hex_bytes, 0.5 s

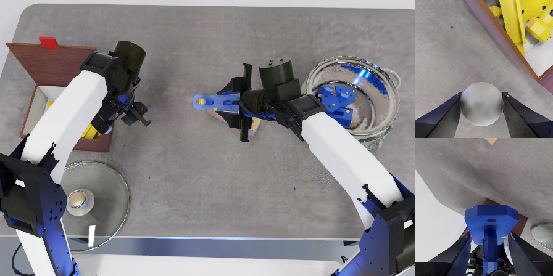R 34 687 399, -67 63 38, -4 49 -87, 36. L -197 747 419, -12 96 24, -70 -25 67, 39. Camera 882, 1 91 41, 100 -1 0

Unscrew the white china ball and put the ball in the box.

99C68671D88A956975FFF9D89FA8668ED89D742FFF
